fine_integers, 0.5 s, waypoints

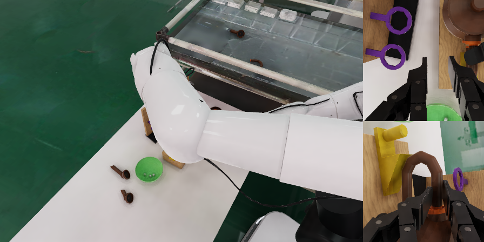R 483 78 123, 73 54 -42, 52 -4 86, 12. L 534 93 193, 18 -30 -94, -97 -19 -12, 22. Camera 135 486 928, 40 -46 -79, -75 -66 0
48339,7814,12312,14378,19329,14763,1187,53413,9296,19309,22812,-19264,5013,2169

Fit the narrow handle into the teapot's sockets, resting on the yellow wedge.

48359,7814,12260,14042,19538,14110,920,53414,9268,19314,22816,-19271,5020,2240
